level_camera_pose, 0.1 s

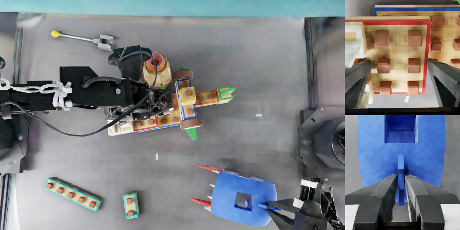R 213 548 -131, -52 84 13, 23 -1 97, 6. L -75 644 89, -1 100 0, 98 1 18, 60. Camera 721, 0 99 12, 100 0 0
R553637217448584513523499597006 L481661272499600500598501518060

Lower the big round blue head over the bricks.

R553630217443582508521504598000 L481654272499600500599501513061
